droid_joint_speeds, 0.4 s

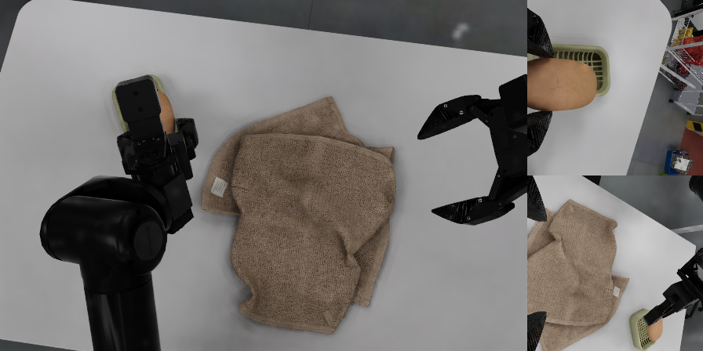R joints -79 -42 77 -86 -33 19 72, 493 -58 233, -15 65 -74, 97 26 3, 92. L joints -19 0 13 -108 32 76 41, 563 320 85, 63 27 -73, 40 -92 1, 57. Camera 207 99 1009, 31 5 -95, 15 -99 0

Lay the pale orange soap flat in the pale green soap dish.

[0.00, 0.00, 0.00, 0.00, 0.00, 0.00, 0.00, 0.00, -0.03, 0.00, -0.01, 0.18, 0.14, -0.23, 0.28, 0.82]
